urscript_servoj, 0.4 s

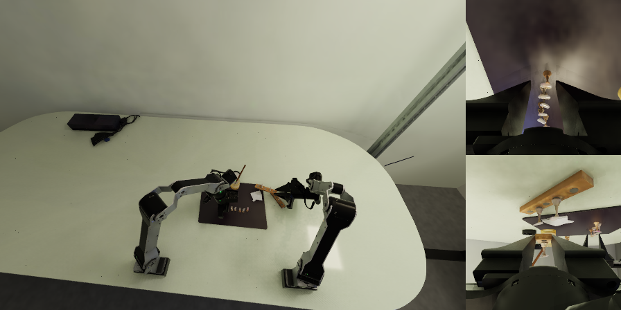R joints -14 118 59 -26 -59 -84, 361 -226 56, 24 81 -53, -96 29 1, 21. L joints -40 115 72 -37 11 49, 270 14 31, -1 -25 -97, 100 -1 -1, 31. Camera -104 -19 905, 63 3 -78, 8 -100 3
servoj([-0.2402, 2.0509, 1.0346, -0.4596, -1.0258, -1.4622]) # right
rq_move(193) # right
servoj([-0.7022, 2.0134, 1.2503, -0.6536, 0.1975, 0.8483]) # left
rq_move(165) # left

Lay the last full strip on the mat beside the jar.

servoj([-0.5015, 2.2082, 1.2781, -0.7471, -1.0340, -1.6896]) # right
rq_move(255) # right
servoj([-0.5849, 1.8764, 1.2432, -0.8032, 0.2146, 0.9895]) # left
rq_move(162) # left
